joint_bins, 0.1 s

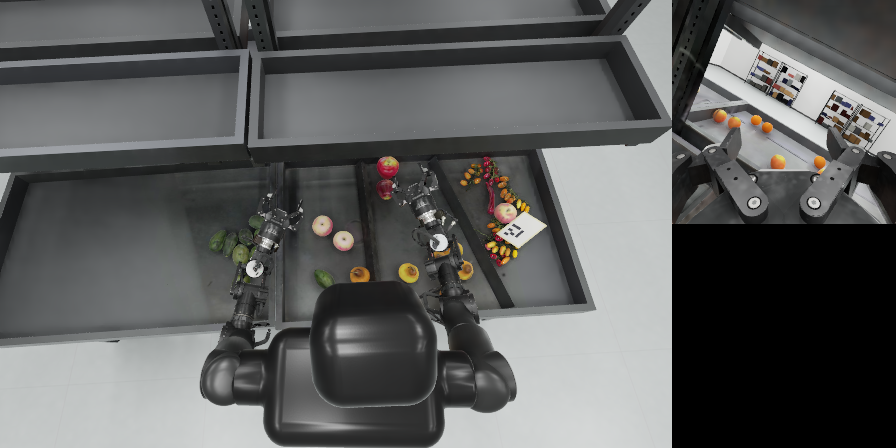R joints 36 1 84 32 -12 36 -5, 617 -183 365, 92 37 12, 27 -84 47, 87. L joints -17 0 -82 -56 1 -34 12, 533 198 347, 91 -38 17, 30 89 35, 87. Camera 23 24 1333, 38 2 -92, 2 -100 -1

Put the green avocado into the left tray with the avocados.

128 128 128 128 128 128 128 255 130 143 143 121 124 134 133 255
